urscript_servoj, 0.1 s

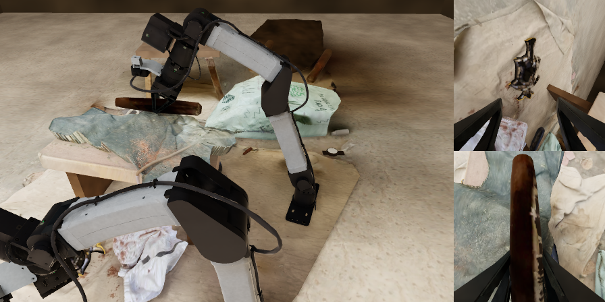R joints 17 112 142 -90 1 -3, 406 -112 322, 48 14 -87, 33 -94 3, 36. L joints 18 99 76 -34 27 -55, 435 296 149, 60 -28 -74, 67 -32 67, 71. Camera -65 539 704, 32 -76 -56, -92 -38 -1
servoj([0.3006, 1.9565, 2.4710, -1.5629, 0.0109, -0.0528]) # right
rq_move(162) # right
servoj([0.3188, 1.7247, 1.3311, -0.5984, 0.4766, -0.9615]) # left
rq_move(70) # left

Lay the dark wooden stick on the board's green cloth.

servoj([0.2971, 1.9591, 2.4740, -1.5752, 0.0033, -0.0604]) # right
rq_move(233) # right
servoj([0.3188, 1.7247, 1.3311, -0.5995, 0.4766, -0.9615]) # left
rq_move(69) # left
